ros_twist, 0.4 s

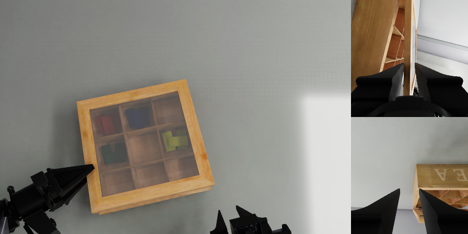R 239 -135 108, 58 13 -81, -21 98 0, 32. L 324 131 122, 47 -86 -21, 29 -7 96, 19. Camera 297 -3 869, 17 -4 -98, -2 -100 4

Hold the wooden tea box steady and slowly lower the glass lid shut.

right_twist: {linear: {x: 0.001, y: 0.000, z: 0.001}, angular: {x: 0.01, y: -0.01, z: 0.01}}
right_gripper: {position: 0.034}
left_twist: {linear: {x: -0.008, y: -0.001, z: -0.039}, angular: {x: 0.11, y: -0.24, z: 0.00}}
left_gripper: {position: 0.018}
